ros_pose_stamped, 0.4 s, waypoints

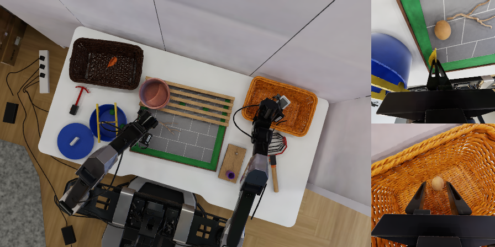R 641 -390 50, 67 -41 -62, -51 -86 1, 49. L 344 147 62, 0 1 -100, -19 -98 0, 1. Camera 395 -37 1415, 3 1 -100, 27 -96 0
right_pose: {position: {x: 0.6410, y: -0.3897, z: 0.0504}, orientation: {x: 0.868, y: -0.237, z: 0.420, w: 0.122}}
right_gripper: {position: 0.0491}
left_pose: {position: {x: 0.3437, y: 0.1471, z: 0.0616}, orientation: {x: -0.996, y: 0.093, z: 0.002, w: 0.003}}
left_gripper: {position: 0.0012}

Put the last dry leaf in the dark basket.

right_pose: {position: {x: 0.6346, y: -0.3850, z: 0.0786}, orientation: {x: 0.868, y: -0.236, z: 0.419, w: 0.123}}
right_gripper: {position: 0.0493}
left_pose: {position: {x: 0.3589, y: 0.1614, z: 0.0808}, orientation: {x: -0.994, y: 0.104, z: -0.026, w: -0.007}}
left_gripper: {position: 0.0000}
